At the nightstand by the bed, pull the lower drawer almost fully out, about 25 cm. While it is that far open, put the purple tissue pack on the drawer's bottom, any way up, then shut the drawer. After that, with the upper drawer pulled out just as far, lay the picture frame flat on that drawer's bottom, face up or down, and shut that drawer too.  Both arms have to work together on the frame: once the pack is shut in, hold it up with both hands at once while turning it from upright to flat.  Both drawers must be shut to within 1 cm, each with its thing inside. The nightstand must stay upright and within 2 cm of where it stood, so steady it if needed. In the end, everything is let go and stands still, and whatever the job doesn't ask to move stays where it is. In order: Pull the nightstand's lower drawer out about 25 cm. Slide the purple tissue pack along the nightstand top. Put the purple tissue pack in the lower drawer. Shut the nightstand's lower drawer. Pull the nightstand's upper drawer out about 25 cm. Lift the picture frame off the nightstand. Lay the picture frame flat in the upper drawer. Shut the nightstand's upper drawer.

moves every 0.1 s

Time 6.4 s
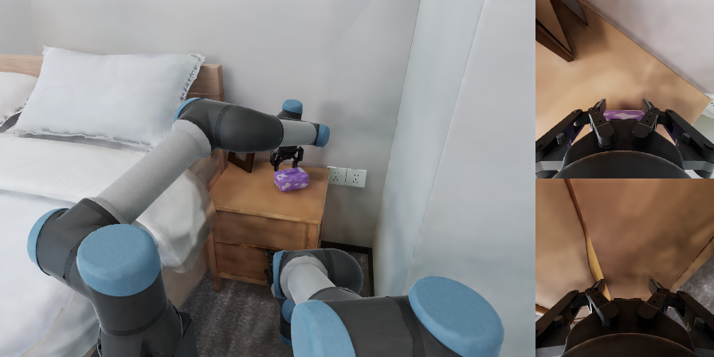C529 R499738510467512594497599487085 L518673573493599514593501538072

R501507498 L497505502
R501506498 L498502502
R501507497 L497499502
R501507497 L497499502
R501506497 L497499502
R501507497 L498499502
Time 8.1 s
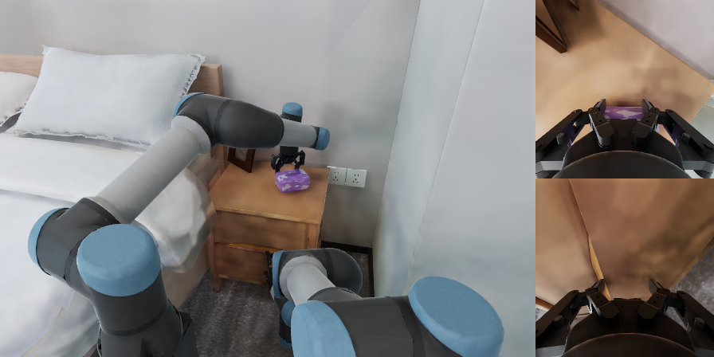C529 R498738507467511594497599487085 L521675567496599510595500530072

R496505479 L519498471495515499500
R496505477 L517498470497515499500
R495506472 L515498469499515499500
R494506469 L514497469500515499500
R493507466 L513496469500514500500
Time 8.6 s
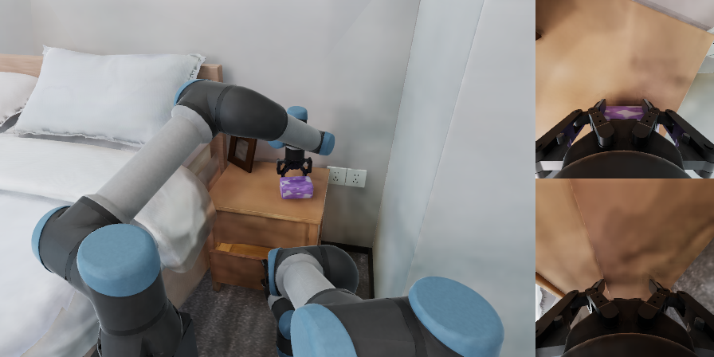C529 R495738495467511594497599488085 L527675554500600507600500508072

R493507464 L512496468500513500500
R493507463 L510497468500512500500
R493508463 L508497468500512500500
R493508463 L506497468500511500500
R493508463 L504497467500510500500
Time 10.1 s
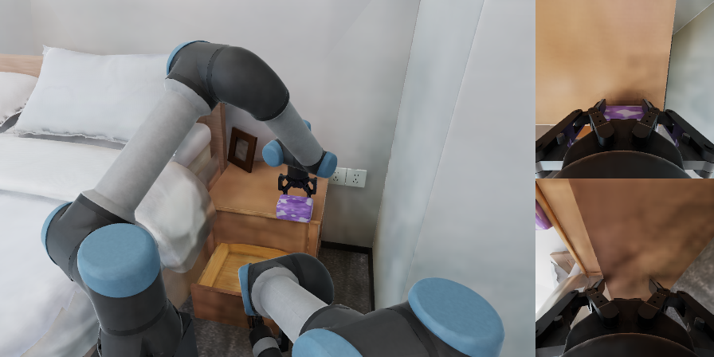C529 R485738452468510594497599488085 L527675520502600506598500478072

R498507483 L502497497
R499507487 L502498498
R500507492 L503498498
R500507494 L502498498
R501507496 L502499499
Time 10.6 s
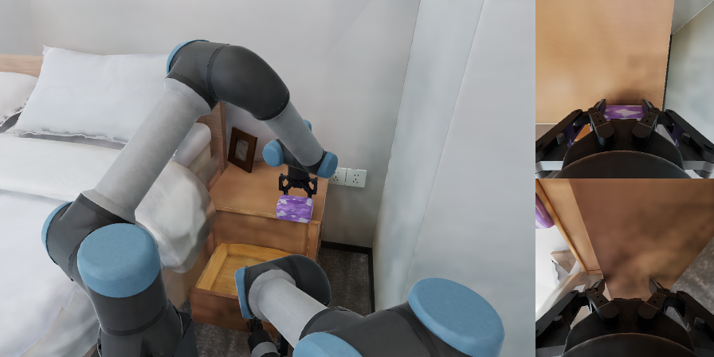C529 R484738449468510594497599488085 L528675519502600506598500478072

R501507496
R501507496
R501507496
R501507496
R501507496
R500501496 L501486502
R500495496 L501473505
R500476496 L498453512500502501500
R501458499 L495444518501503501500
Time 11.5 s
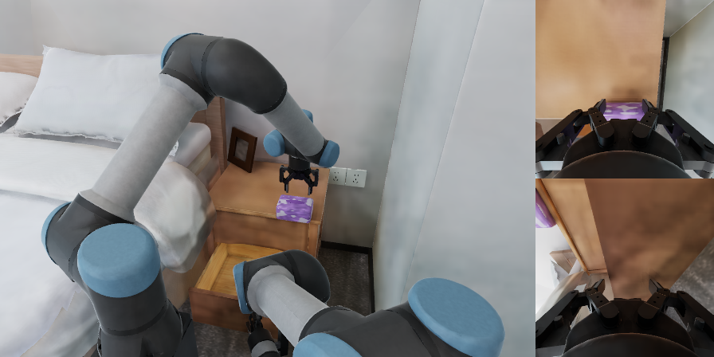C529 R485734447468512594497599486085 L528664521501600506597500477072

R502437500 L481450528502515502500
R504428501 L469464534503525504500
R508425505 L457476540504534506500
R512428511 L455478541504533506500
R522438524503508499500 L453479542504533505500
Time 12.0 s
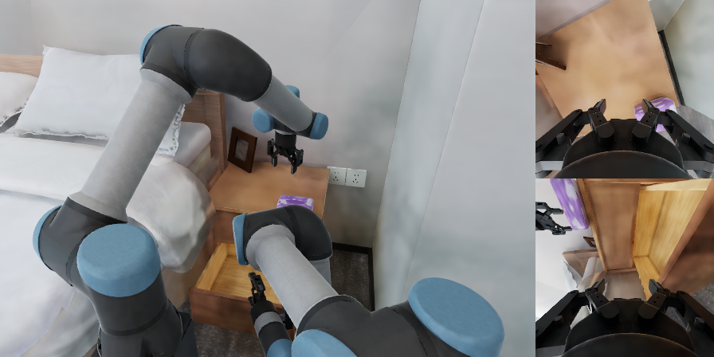C529 R488704449468513594497599486085 L513649536498599511579509439072

R530445533505515498500 L454479541503533505500
R540454544506521498500 L453481541504533506500
R544459549505522498500 L453483541504533506500
R548462554505522497500 L453484540504533506500
R548462554505522497500 L453485540503533506500
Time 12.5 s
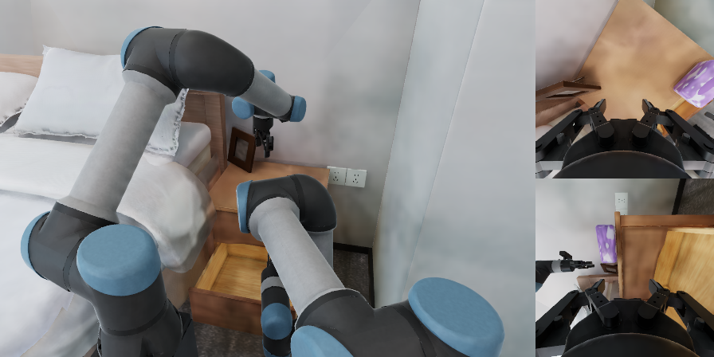C529 R506685469500506600498600494085 L493640554497598519537519409072

R547463553506522497500 L453485540503533506500
R544465553506523497500 L453485541503532506500
R532475546504515498500 L453485540503533506500
R521484539502506499500 L453486540503533506500
R509493526 L458488540503533506500
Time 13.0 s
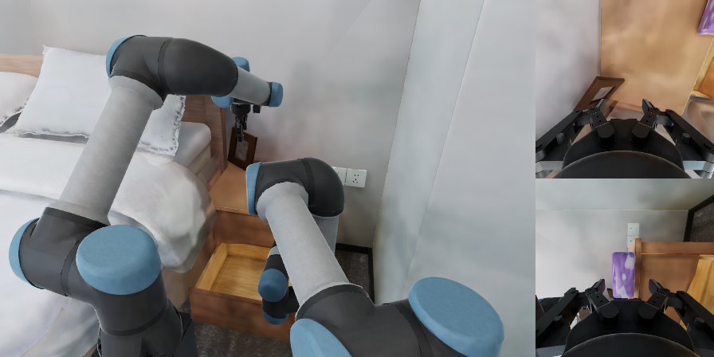C529 R521675488523501597500600499085 L473631572500597526484525405072

R505494519 L464488541503533506500
R502495509 L478491542503533506507
R502495505 L487493544503533506507
R501496503 L498497541503530506511
R500496503 L502499538502527505505
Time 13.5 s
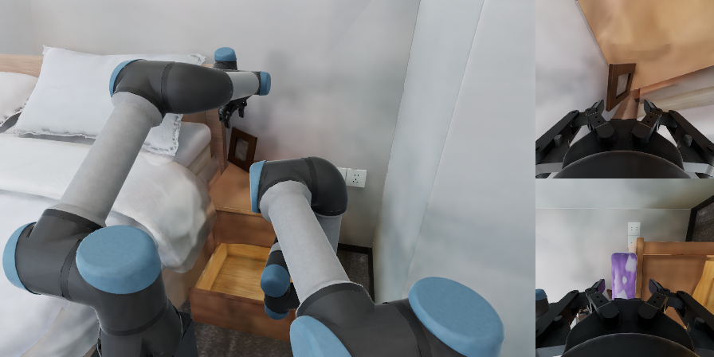C529 R522675491522501597500600499085 L467626591505595530438526426081

R500496503 L503502526501518504506
R500497501 L501502518501512502500
R500498501 L498504506500505501500
L498504503
L497506500
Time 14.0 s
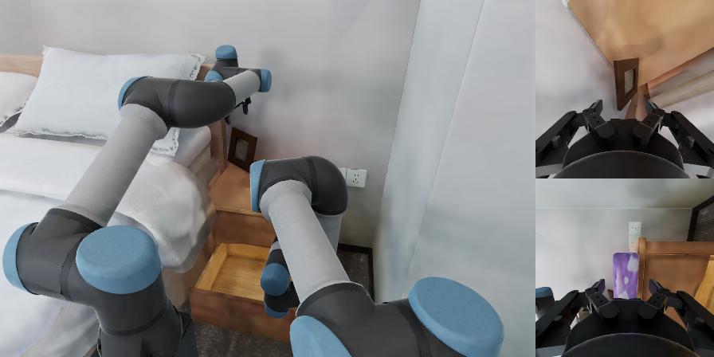C529 R522674492522500597500600500085 L468625597507595530427525437085

L497505500
L497505500
L497505500
L498503500
L499502500
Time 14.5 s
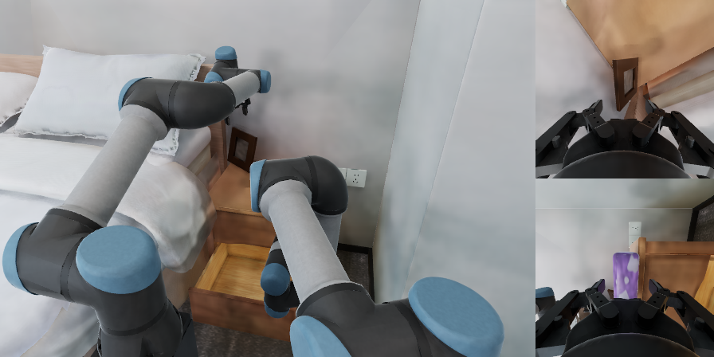C529 R522674492522500597500600500085 L467626597507595530427525437085

hold
hold
hold
hold
R502500508
R504500515
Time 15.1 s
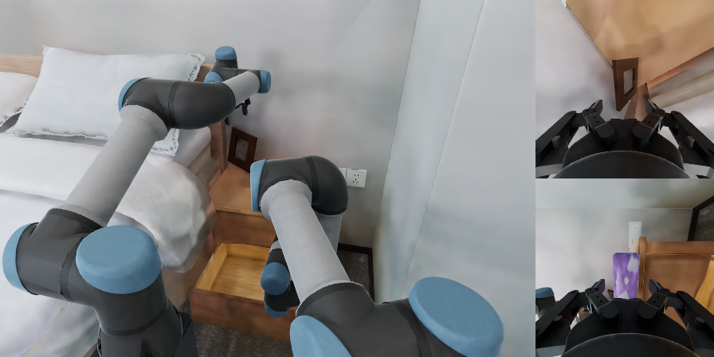C529 R522674493522500597500600500085 L467626597507595530427525437085

R505500518
R504501515
R503501510500500500460
R502501507500500500460
R501502503500500500460
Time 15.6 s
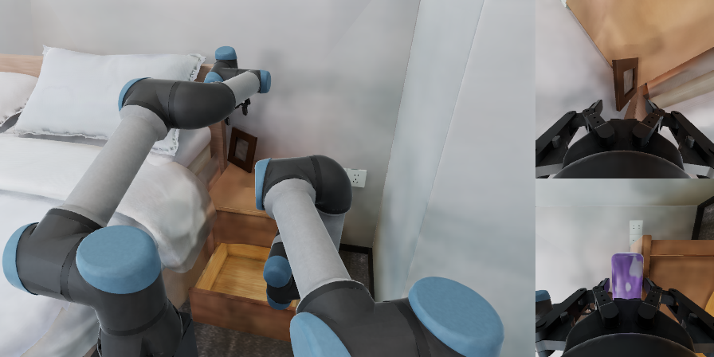C529 R524673499522500597500600500060 L467626597507595530427525437085

R500503501499500500460
R500503499499500500460
R500503499499500500460
R500502499500500500460
R500502499500500500460
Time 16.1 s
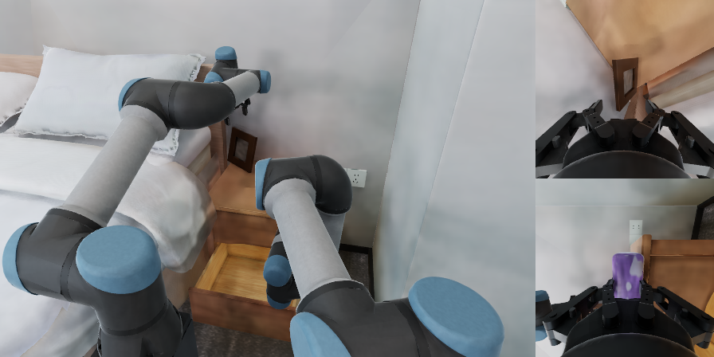C529 R524674500522500597500600500042 L467626597507595530427525437085

R499496495500500500460
R498490492
R490483478491500502490
R483481466483500505490
R475482456473500507490
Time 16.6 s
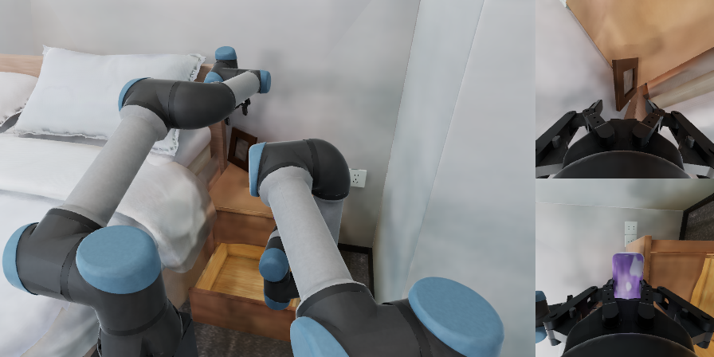C529 R520669491522515596497599485042 L467626597507595530427525437085

R473486456471500507490
R472498463469500507490
R474508471469500508490
R476525485468501508490
R477534493469500508490
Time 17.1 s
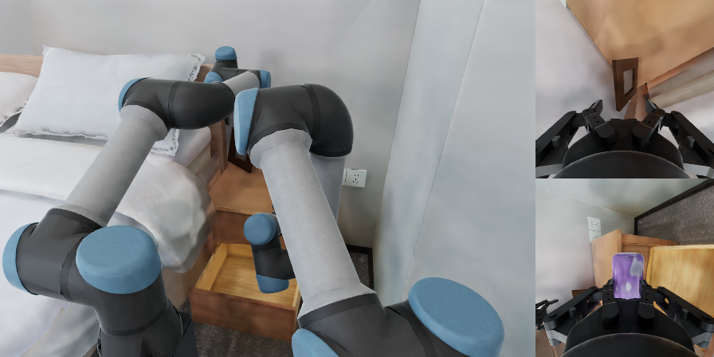C529 R509673477518562577487579440042 L467626597507595530427525437085

R477544501469500508490
R477545503469500508490
R478546505469501508490
R479545505469500508490
R481548505469500508490
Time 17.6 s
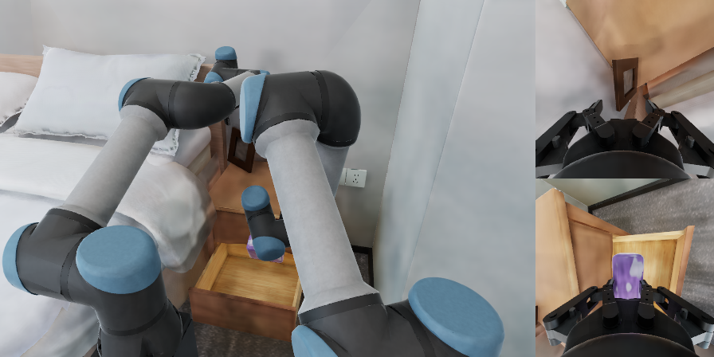C529 R499694478509593537479538410042 L467626597507595530427525437085

R482551505470500508490
R487560504478500505490
R490565505485500504490
R495572504489500502490
R496573505489501503490
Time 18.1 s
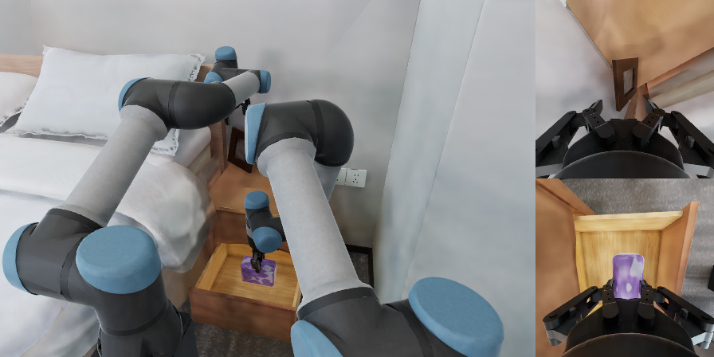C529 R494722481502600507478508403042 L467626597507595530427525437085

R498567503491500502490
R498558502493500502490
R499540499496500500490
R500529499
R501517498
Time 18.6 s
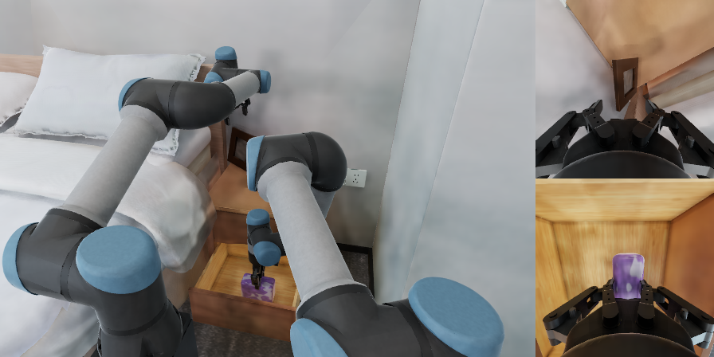C529 R493742482500600500477500403042 L467626597507595530427525437085

R500513498
R500507498
R500504498
R500502499
R500502498
R500502499
R500502498
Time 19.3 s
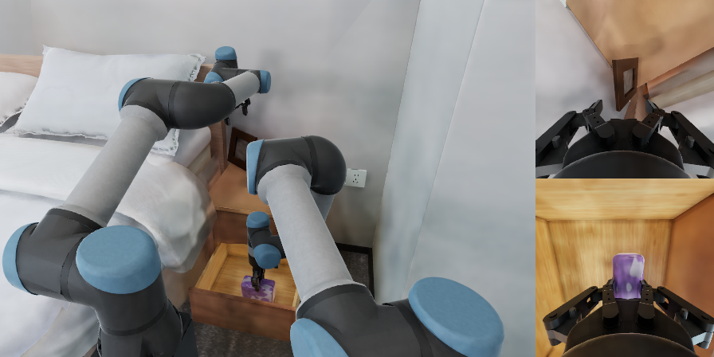C529 R493744482500600500477500403042 L467626597507595530427525437085

R500502499
hold
hold
hold
hold
R500500500500500500540
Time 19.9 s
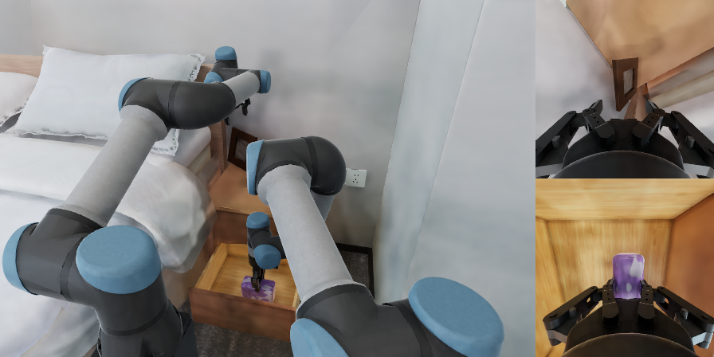C529 R493744481500600499477500403042 L467626597507595530427525437085

R500499500500500500540
R500499500500500500540
R500499500500500500536
R500485500501500500523
R500471500502500500510
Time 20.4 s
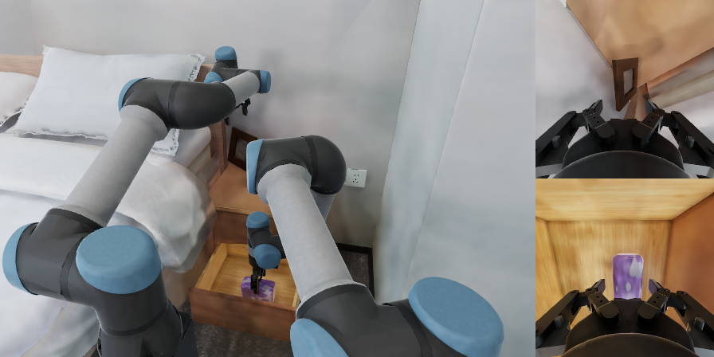C529 R493742481500600500477500403085 L467626597507595530427525437085

R499448500
R499436500503500500500
R495441486512499500500
R492455472522498500500
R488472456530497500500
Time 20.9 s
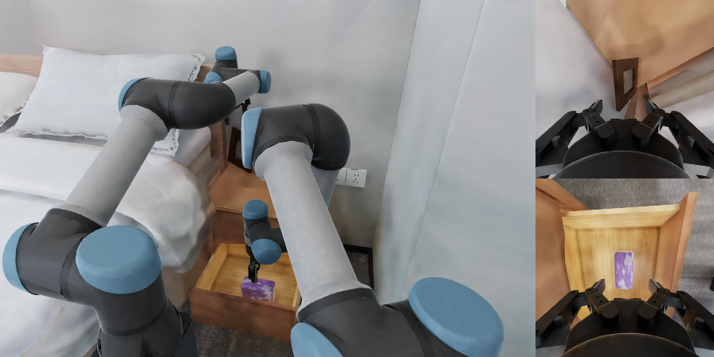C529 R491720474500598518479518404085 L467626597507595530427525437085

R487478452533497501500
R487485450534497501500
R487489450534497501500
R490504460533495501500
R493517469532493501500
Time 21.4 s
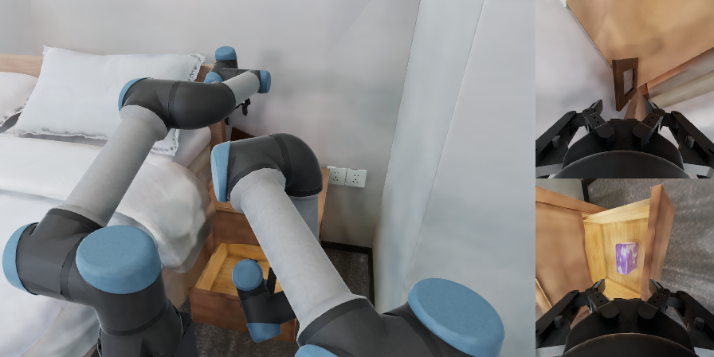C529 R486716454495575566483564425085 L467626597507595530427525437085

R497531484531492501500
R498534491531491500500
R501525505528490500500
R504512513524489500500
R507502529518491501500
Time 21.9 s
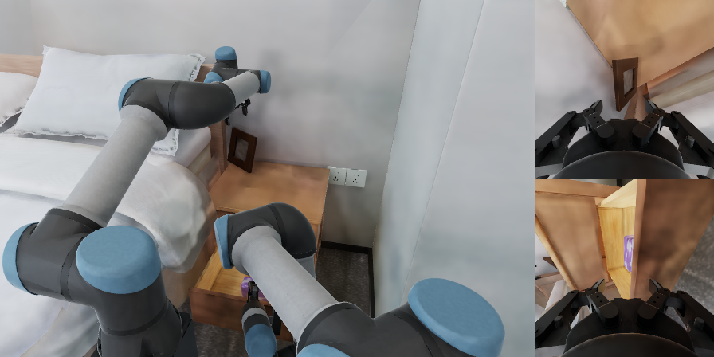C529 R486726454482540590491590458085 L467626597507595530427525437085

R509500537514492500500
R512499547510494500500
R513498550508494499500
R514499553508495500500
R514499553508495500500
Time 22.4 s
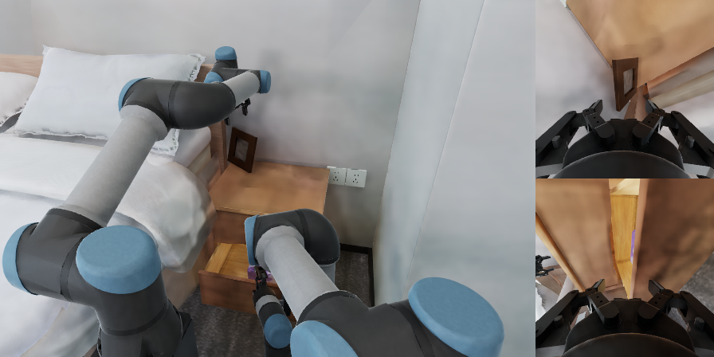C529 R490725475473525593494596472085 L467626597507595530427525437085

R514499553508495500500
R514499553507495499500
R513499551512496498500
R513499549517498496500
R512499543522499495500
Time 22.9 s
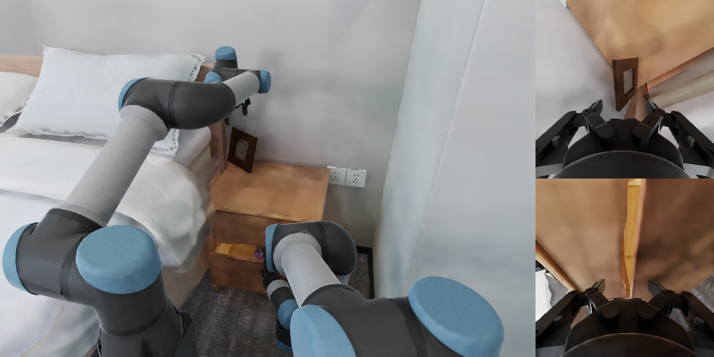C529 R495725498468508594498600491085 L467626597507595530427525437085

R511499538523500494500
R509499530518500496500
R508499525512500497500
R505500516505500499500
R504500511
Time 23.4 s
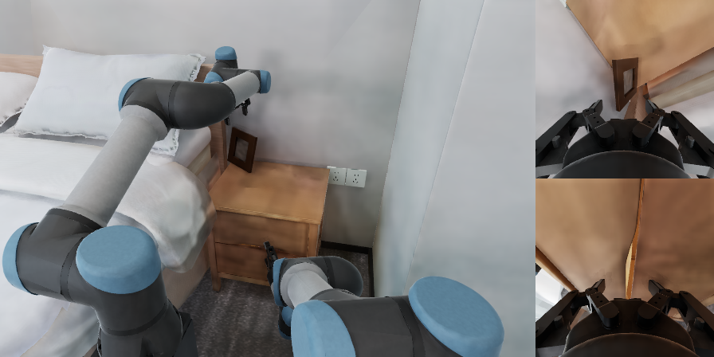C529 R498724509467489594503599513085 L467626597507595530427525437085

R502501505
R502500503
R502500501
R502500501
R502499502
R502499502
R502499501
R502499501
R501499501
R501498502
R501498502
R501498501
R501498501
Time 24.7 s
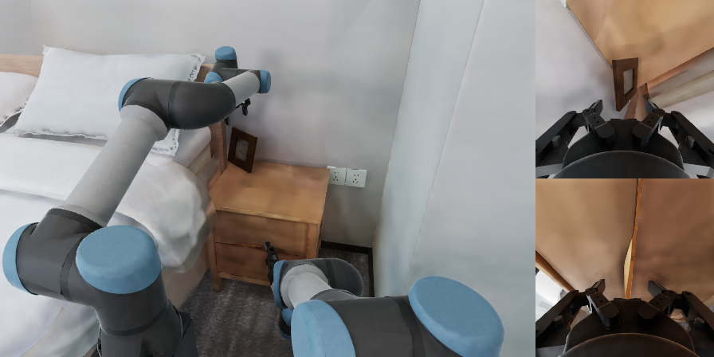C529 R499725510467489594503599513085 L467626597507595530427525437085

R498496492 L502504502501500499500
R495495483 L505508503502500498500
R495484485 L511516507503499497493
R496475493 L514520508504499496493
R498472502 L516522509504499496489
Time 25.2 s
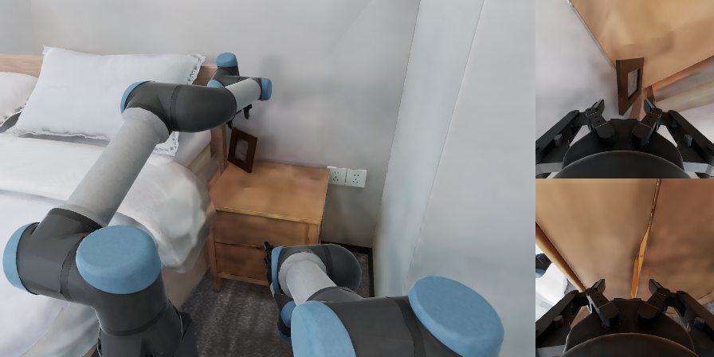C529 R498719506468489594503599513085 L470632600510594534428530437078

R499477504 L515521508504500495495
R500488508 L513520507503500497493
R501494509 L512518506502501498500
R501499510 L508516504501500499495
R501501509 L506514503
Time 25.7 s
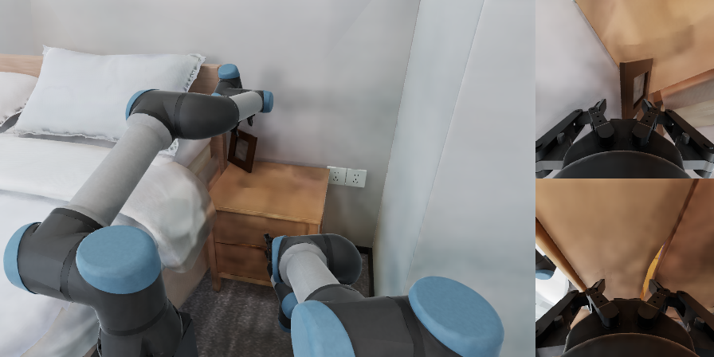C529 R498714510468488594503599513085 L474640603514592537430536438070

R500500506 L504513502500500500495
R500500501 L504513502
R500499499 L504512502
R499497499 L504510501
R499496500 L504506501
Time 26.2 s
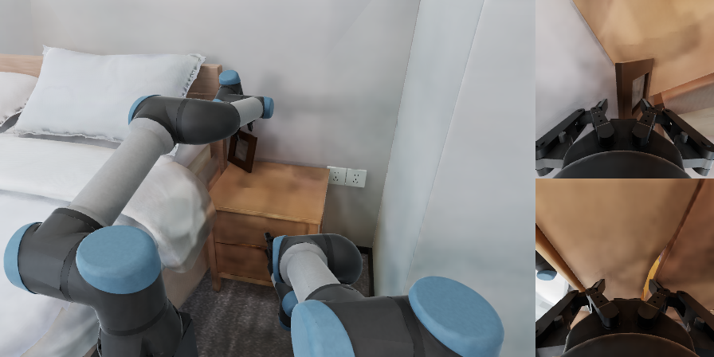C529 R499714510468489594503599513085 L474645603513592537430535438066

R499495500 L504504501
R498495501 L504502501
R498495501 L504501500
R498496501 L504499500
R498497501 L504499500
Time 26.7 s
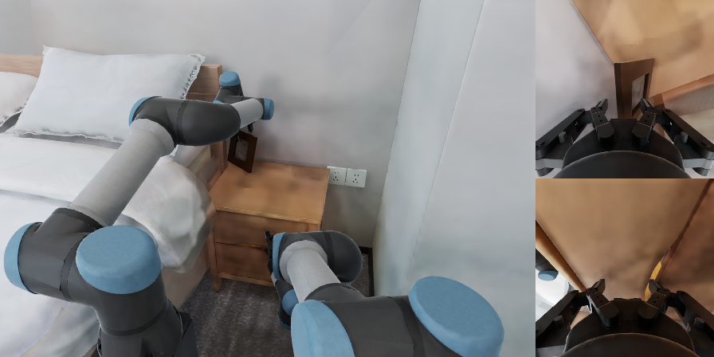C529 R499713511468489594503599513085 L474646604513592537430535438066

R498497501 L503498500
R498497501 L503499500
R498497500 L502499500
R498497500 L502499500
R499497500
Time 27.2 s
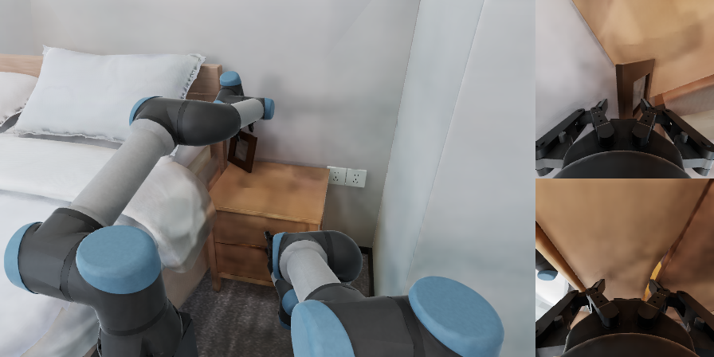C529 R499713511468489594503599512085 L475646604513592537430535438066

R499498501
R499498501
R498497500
R499498500
R499498500
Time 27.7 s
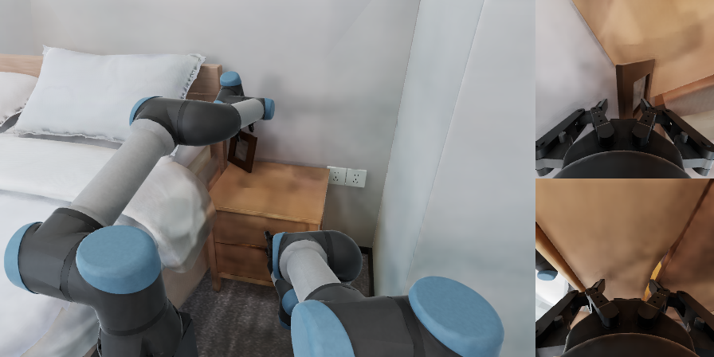C529 R499713511468489594503599512085 L475646604513592537430535438066

R499498500
R499498500
R499498500
R498497499 L495499496498501500492
R498498497 L491498492496501499492
R497497494 L483498485492502499480
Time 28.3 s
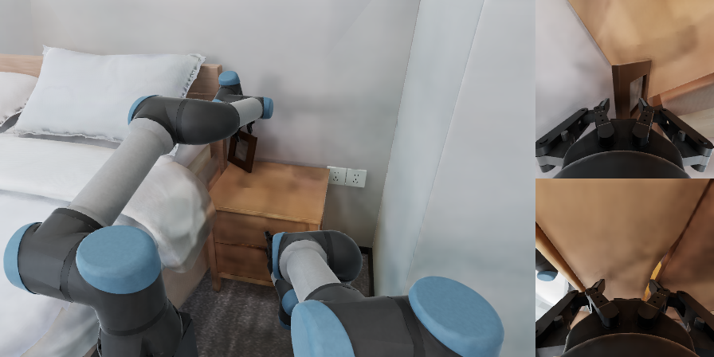C529 R498713510468489594503599512085 L474646602514593534429533438058

R497497492 L478497481490502499487
R496496488 L473496479488503500476
R495496485 L473495479488503499487
R494496481 L477495483490502499482
R494497478 L482496486493501499493
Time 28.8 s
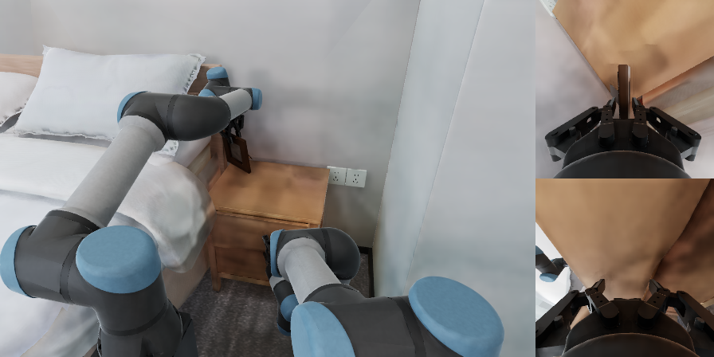C529 R497713504468489594503599512085 L464646593516597517427523436030

R493497474 L489496494497501500492
R492497471 L494495498
R491497468 L497495501500500500494
R491497467 L497498501
R491498466 L497498501500499500475
